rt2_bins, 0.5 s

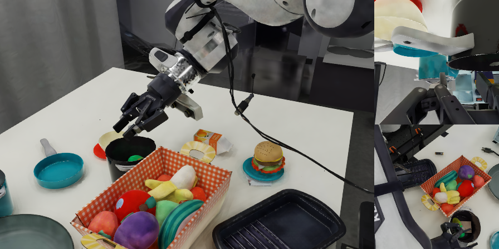R 721 -213 110, 40 77 -50, -88 48 4, 44. Camera 298 379 556, 35 -78 -52, -91 -40 0

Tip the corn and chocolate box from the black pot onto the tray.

0 130 131 120 128 128 127 127
